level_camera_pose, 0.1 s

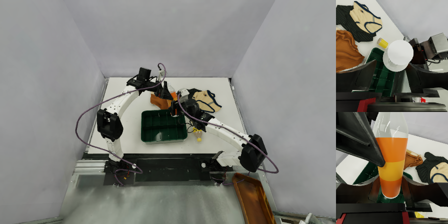R 38 724 486, -56 35 75, 82 15 55, 57. L 9 680 531, 93 37 6, 31 -65 -70, 91. Camera 943, 0 85 52, 100 0 0
R510681371444535575582515555057 L502670383593537506531435430091

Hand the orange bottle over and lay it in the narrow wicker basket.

R515682370445536576584518552038 L494664384590541516539442429091
